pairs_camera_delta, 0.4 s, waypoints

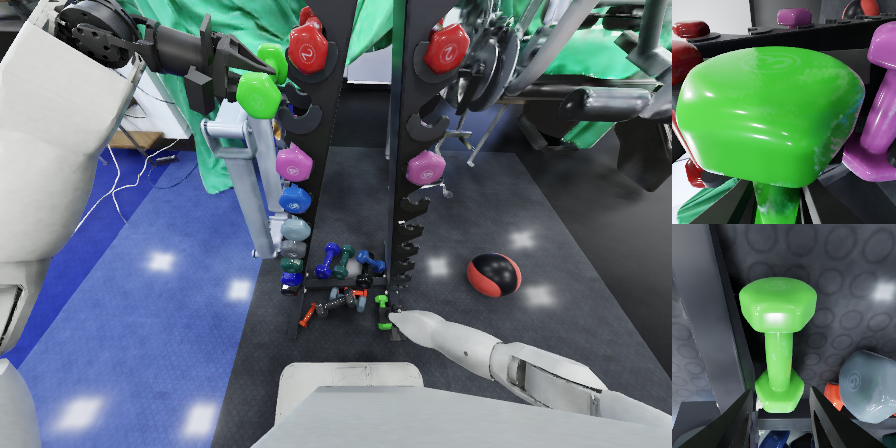R 238 424 994, -1 37 93, -100 2 -2, 40. L -117 -247 364, 92 5 39, -35 53 77, 28. Base. Camera 1163, 0 -57 -82

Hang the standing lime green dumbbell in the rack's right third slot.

R: rotation rx=+0.1 ry=+0.0 rz=-0.1 grip=-1 | L: position x=+30 y=+4 z=+5 rotation rx=-0.3 ry=-0.2 rz=+0.2 grip=-28 | base forward=+0 left=+0 turn_left=+0.0
